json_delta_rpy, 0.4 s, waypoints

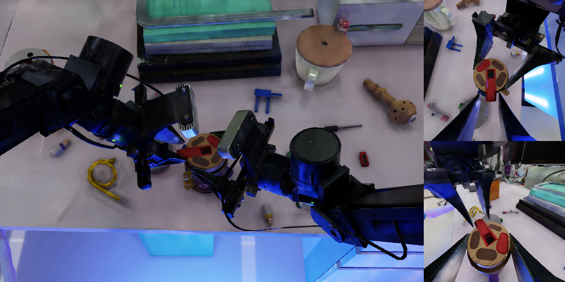R 303 14 90, 42 87 -25, 90 -44 0, 68. L 305 60 104, 6 -63 -78, -99 -12 2, 25. Camera 6 3 682, 48 1 -88, 0 -100 -1

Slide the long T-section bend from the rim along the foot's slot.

{"right": {"position": {"x": 3.5, "y": -2.6, "z": -0.2}, "rotation": {"roll": -0.1, "pitch": -0.6, "yaw": -1.0}, "grip": 0.30}, "left": {"position": {"x": 5.4, "y": 17.3, "z": -4.5}, "rotation": {"roll": 1.8, "pitch": -0.2, "yaw": 0.8}, "grip": 0.28}}
